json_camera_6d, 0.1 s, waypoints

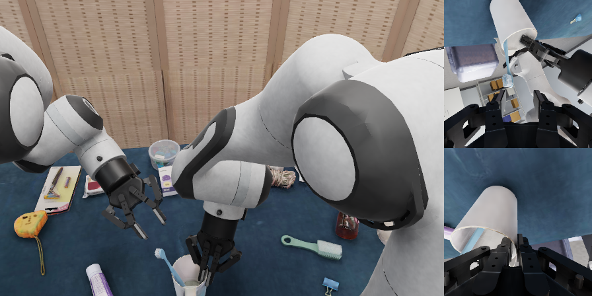R -34 285 808, -23 96 18, 95 27 -18, 7. L -149 161 761, 63 74 -24, 78 -60 18, 38. Camera 850, 1 -75 -66
{"right": {"position": [-0.034, 0.285, 0.808], "rotation": [0.220, -0.132, 0.966, 0.947, 0.265, -0.180], "gripper": 0.007}, "left": {"position": [-0.149, 0.161, 0.761], "rotation": [0.012, 0.295, 0.955, 0.779, -0.601, 0.176], "gripper": 0.038}}

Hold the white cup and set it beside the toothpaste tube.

{"right": {"position": [-0.032, 0.284, 0.814], "rotation": [0.225, -0.154, 0.962, 0.951, 0.252, -0.182], "gripper": 0.000}, "left": {"position": [-0.148, 0.159, 0.763], "rotation": [0.013, 0.294, 0.956, 0.782, -0.599, 0.174], "gripper": 0.038}}
